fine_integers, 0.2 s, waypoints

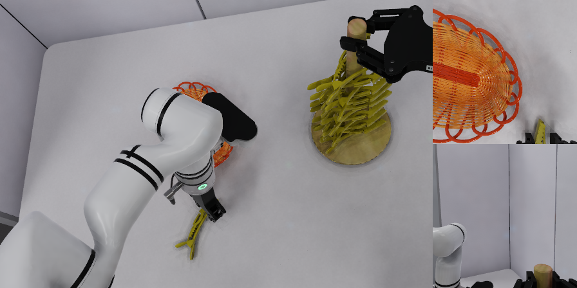R 467 -46 322, 40 91 -9, 92 -40 0, 22. L 331 204 18, -12 13 -98, -74 -68 -1, 27. Camera 144 -12 863, 33 22 -92, 2 -97 -22
46674,-4647,32177,-15780,-10397,-14506,2150,33057,20441,1768,-27990,12256,2447,2744

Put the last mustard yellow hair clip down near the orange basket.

46654,-4629,32174,-15790,-10398,-14514,0,32970,20758,1706,-27997,12201,2472,3236
